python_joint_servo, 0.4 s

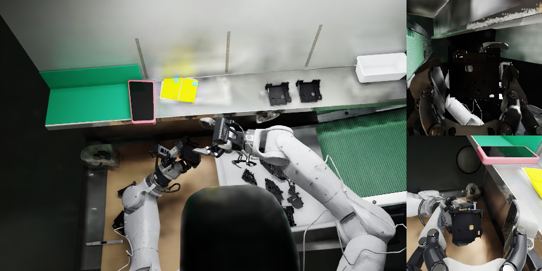R joints -27 -53 33 -88 -33 -34 13, 511 28 369, 27 95 -12, 96 -26 14, 86. L joints 64 -101 -104 -60 -21 -6 -76, 514 56 275, 49 -73 47, 5 56 82, 79. Camera 7 25 1315, 47 -2 -88, -8 -100 -2
right.servo_j([-0.478, -0.928, 0.579, -1.542, -0.576, -0.601, 0.234])
right.gripper.move(0.086)
left.servo_j([1.117, -1.767, -1.820, -1.049, -0.364, -0.107, -1.321])
left.gripper.move(0.079)

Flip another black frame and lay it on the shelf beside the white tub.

right.servo_j([-0.481, -1.049, 0.555, -1.364, -0.644, -0.727, 0.098])
left.servo_j([1.121, -1.801, -1.794, -1.022, -0.491, -0.087, -1.295])
left.gripper.move(0.038)
